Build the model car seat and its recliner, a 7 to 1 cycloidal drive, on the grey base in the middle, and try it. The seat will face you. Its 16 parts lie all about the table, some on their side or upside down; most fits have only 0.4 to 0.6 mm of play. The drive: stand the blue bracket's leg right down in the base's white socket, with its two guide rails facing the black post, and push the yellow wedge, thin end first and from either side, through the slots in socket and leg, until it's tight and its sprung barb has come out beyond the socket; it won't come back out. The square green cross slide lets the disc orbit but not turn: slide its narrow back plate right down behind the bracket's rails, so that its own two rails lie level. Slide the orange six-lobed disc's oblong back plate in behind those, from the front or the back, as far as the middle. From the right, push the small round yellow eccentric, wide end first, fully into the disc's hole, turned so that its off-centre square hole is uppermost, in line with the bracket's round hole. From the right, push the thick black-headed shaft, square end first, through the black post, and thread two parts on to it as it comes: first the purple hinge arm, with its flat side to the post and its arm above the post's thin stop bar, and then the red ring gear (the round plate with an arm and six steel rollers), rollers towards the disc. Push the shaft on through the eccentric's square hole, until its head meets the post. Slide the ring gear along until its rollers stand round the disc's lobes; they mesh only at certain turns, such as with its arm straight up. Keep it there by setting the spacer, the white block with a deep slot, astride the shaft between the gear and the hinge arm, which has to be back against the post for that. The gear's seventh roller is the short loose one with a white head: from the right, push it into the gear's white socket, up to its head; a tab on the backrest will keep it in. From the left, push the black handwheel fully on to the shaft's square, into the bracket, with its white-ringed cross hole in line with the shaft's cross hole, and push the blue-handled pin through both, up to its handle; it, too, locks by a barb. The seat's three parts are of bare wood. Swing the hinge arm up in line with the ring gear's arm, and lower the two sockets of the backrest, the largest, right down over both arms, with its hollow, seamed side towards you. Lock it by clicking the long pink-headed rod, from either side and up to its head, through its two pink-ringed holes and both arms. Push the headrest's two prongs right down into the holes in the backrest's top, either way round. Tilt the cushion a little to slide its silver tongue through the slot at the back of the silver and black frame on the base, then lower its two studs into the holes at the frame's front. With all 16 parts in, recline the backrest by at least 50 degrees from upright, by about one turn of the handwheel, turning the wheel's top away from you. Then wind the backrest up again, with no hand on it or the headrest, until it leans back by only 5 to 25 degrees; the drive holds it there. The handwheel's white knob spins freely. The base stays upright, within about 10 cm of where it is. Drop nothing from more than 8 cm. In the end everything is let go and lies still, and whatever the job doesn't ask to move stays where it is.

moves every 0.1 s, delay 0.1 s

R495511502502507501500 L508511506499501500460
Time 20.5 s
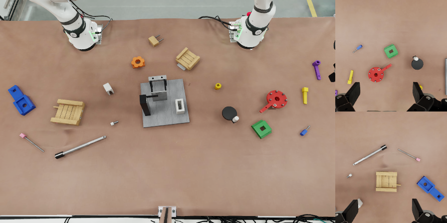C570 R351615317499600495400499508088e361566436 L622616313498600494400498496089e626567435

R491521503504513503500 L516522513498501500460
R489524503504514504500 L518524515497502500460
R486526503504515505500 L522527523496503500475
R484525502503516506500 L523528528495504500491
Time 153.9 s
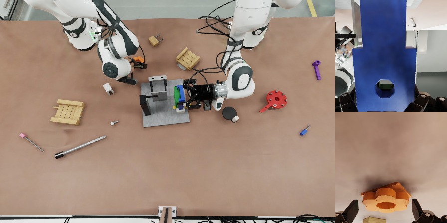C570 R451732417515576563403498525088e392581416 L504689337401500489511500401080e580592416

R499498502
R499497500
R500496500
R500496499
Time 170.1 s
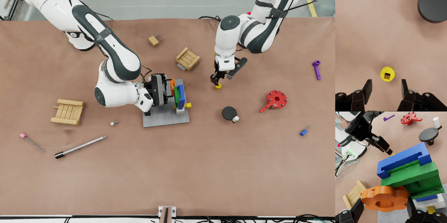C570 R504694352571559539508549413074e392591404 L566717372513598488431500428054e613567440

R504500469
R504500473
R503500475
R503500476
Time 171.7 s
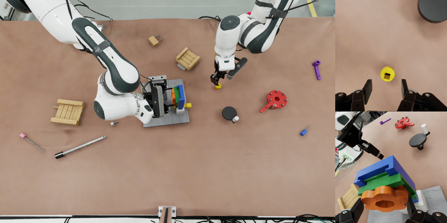C570 R505694340572557540508550414074e394599398 L566717372513598488431500428054e613567440

R501499498
hold
hold
hold
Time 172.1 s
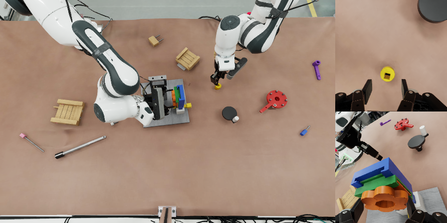C570 R505694339572557540509550414074e394600397 L567717372513598488431500428054e613567440

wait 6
R500500501 L501508499501498500500
R500500500 L502515498501495500500
L503521497501495500500
L501524497500496501500
L500521497
L499519497
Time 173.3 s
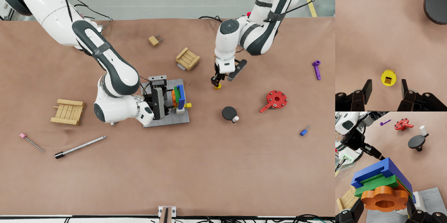C570 R505694339572557540509550414074e394600397 L568721371514598488433501425054e608568439

L498515499
L497513499
L497511499
L497511499
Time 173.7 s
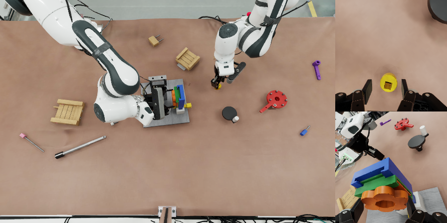C570 R505694339572557540509549414074e394600397 L569725371515598488433501425054e603570438

L497511498
L497510498
L497509498
L497506498
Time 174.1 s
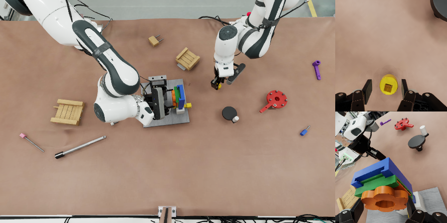C570 R505694339572557540509549414074e394600397 L569727371515598488433501425054e600571437

L496504498
L495503498
L495502499
L496502499
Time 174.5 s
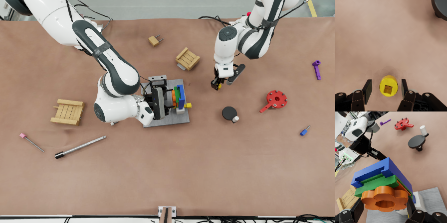C570 R505694339572557540509549413074e394600397 L569728370515598488433501425054e599571437

L497502499
L498502499
hold
hold
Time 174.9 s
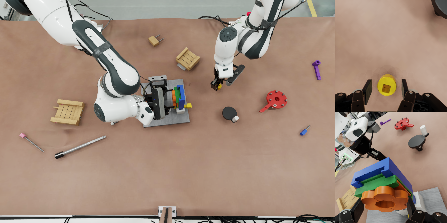C570 R505694339572557540509549414074e394600397 L568729370513598488434500425054e598571436

hold
hold
hold
hold
R500500500500500500515 L500499500500500500460
